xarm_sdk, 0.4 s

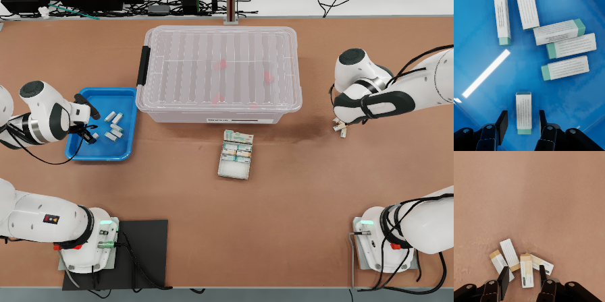R 411 -441 72, -9 -32 -94, -97 -17 15, 42. L 351 592 26, -1 0 -100, -68 -73 1, 42. Camera -82 21 1040, 35 1 -94, 0 -100 -1
right.set_servo_cartesian([410.6, -440.9, 72.5, 170.7, -17.2, -77.5])
right.set_gripper_position(398)
left.set_servo_cartesian([351.4, 591.9, 25.6, 179.5, 0.5, -42.9])
left.set_gripper_position(401)

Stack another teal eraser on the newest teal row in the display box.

right.set_servo_cartesian([410.7, -441.0, 72.4, 170.7, -17.2, -77.6])
right.set_gripper_position(396)
left.set_servo_cartesian([353.2, 589.0, 23.6, 179.7, 0.7, -42.2])
left.set_gripper_position(404)
